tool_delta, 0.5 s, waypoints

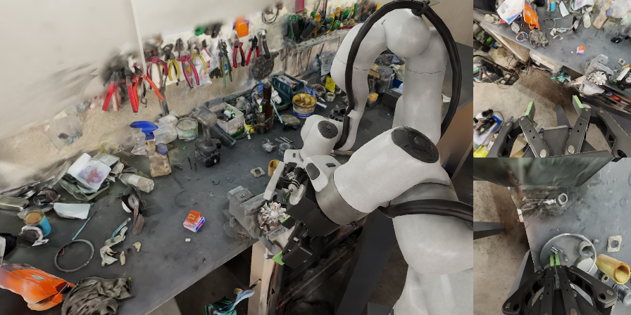R 216 973 931, -23 97 7, -59 -20 78, 5. L 100 599 442, -46 88 15, 29 -2 96, 88. Camera 997, 1 64 77, 100 -1 0

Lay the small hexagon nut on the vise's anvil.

R502501468501500499495 L500500500500500500501
